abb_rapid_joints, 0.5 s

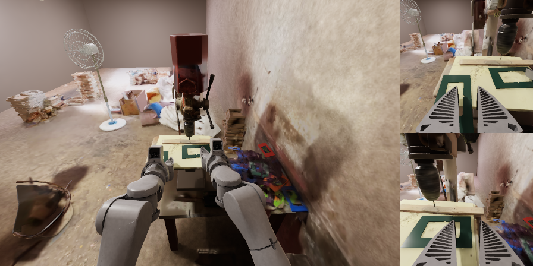R joints -53 5 -25 -119 2 -47 -21, 644 -22 37, 93 9 -35, 9 -100 0, 52. L joints 65 -5 13 -142 4 64 14, 570 176 34, 89 7 -45, 7 -100 -2, 42. Base. Camera 45 25 511, 84 0 -54, 0 -100 0
T_ROB_R: MoveAbsJ [-53.3,5.0,-25.1,-119.2,1.6,-47.1,-21.5], vmax, fine, tool0;
T_ROB_R: g_MoveTo 52.4;
T_ROB_L: MoveAbsJ [64.9,-5.3,13.0,-141.8,3.9,64.3,14.4], vmax, fine, tool0;
T_ROB_L: g_MoveTo 41.9;
Set_base [0.0,0.0,0.0];

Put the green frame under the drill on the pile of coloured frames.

T_ROB_R: MoveAbsJ [-52.5,3.8,-25.2,-118.8,4.1,-46.7,-22.8], vmax, fine, tool0;
T_ROB_L: MoveAbsJ [64.6,-5.3,13.0,-141.5,3.7,64.2,14.5], vmax, fine, tool0;
